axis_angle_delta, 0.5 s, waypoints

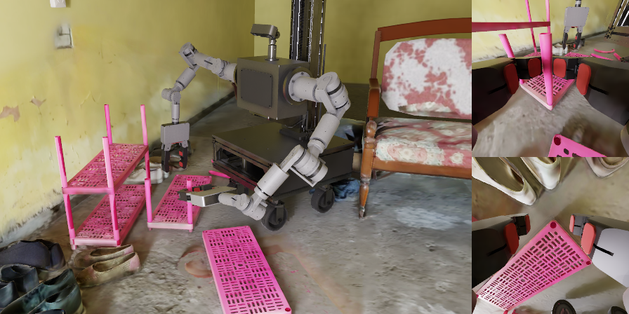R 222 -658 96, 5 -5 -100, -99 -11 -4, 106. L 422 -61 215, 0 -96 -27, -100 2 -9, 3. Camera 1239 1547 1042, -52 -78 -34, -83 56 0

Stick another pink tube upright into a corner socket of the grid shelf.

right position: 0.0 0.0 0.0; rotation: 0.04 0.01 -1.00 0.1; gripper: 10.6
left position: 0.0 0.0 -0.5; rotation: -0.17 0.96 0.24 0.1; gripper: 0.0
